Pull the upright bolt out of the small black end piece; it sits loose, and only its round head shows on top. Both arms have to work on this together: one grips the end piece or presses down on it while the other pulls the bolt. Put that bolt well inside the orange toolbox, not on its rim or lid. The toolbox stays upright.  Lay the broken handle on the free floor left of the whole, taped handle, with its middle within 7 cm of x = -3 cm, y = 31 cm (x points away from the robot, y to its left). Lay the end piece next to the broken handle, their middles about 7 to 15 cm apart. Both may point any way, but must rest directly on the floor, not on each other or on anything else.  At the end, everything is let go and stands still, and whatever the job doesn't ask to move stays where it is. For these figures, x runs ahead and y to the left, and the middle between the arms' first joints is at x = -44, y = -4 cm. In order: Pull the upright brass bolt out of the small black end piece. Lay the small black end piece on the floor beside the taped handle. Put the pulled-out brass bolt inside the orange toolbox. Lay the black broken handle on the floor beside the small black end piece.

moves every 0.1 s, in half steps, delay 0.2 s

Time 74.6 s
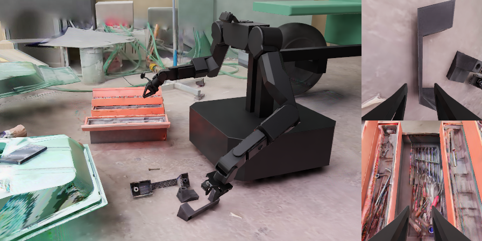C520 R443671812433574492488500599031e547623844 L531712596464592516437463568039e611630615

L510436484
L502464494e520492499
L502482501e513500505
L504494499
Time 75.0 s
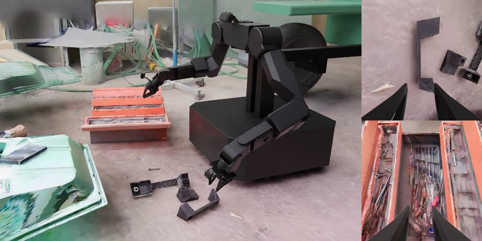C520 R443671812433574492488500599031e547623844 L533700592463591516437462568039e617625612

L502496505
L502496505
L501496504
L502496505
L503496503
L502496505
L503496503
L503496503
L503496503
L503496503
L503496503
hold
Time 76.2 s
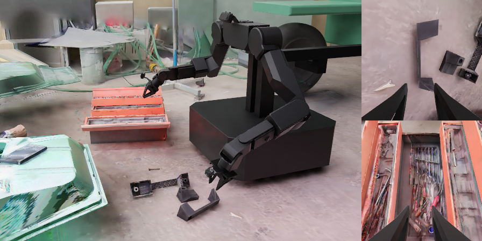C520 R443671812433574492488500599031e547623844 L534699592462591515437463568039e618625613

hold
hold
hold
hold
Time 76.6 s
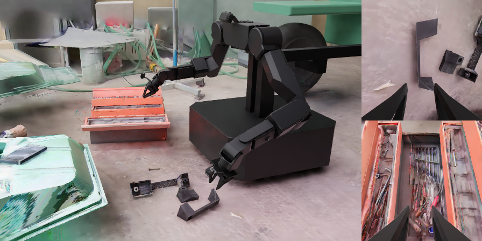C520 R443671812433574492488500599031e547623844 L534699592462591515438462569039e619625613

hold
hold
hold
hold
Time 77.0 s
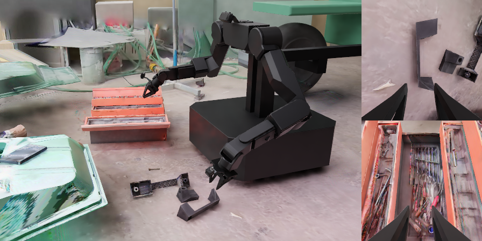C520 R443671812433574492488500599031e547623844 L534699592462591515438462569039e619625613

done
